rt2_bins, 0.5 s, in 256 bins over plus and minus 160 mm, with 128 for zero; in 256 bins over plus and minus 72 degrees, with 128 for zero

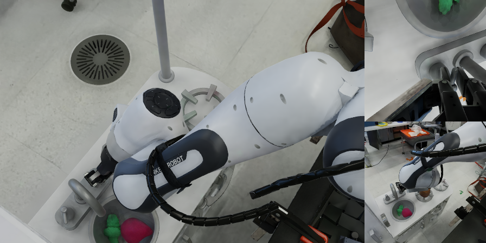R 710 228 64, 29 36 -89, 9 91 40, 16. Camera 363 382 1061, 25 -35 -90, -81 -59 0

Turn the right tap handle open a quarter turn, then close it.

0 132 119 129 99 116 175 209
